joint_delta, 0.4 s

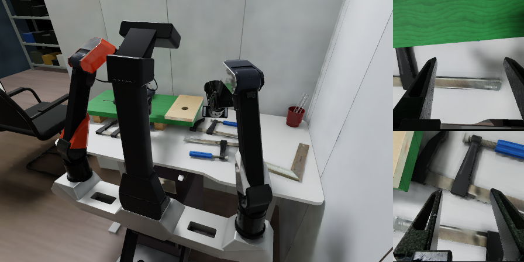R joints 30 112 -55 -21 -9 11, 413 -91 124, 71 27 -65, 32 -95 -4, 47. L joints -14 112 -78 39 6 -14, 363 254 111, 23 4 -97, 4 -100 -4, 68. Camera -427 -311 610, 79 28 -55, 34 -94 -1

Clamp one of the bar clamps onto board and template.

R501576389580460563499 L581482557516472579478
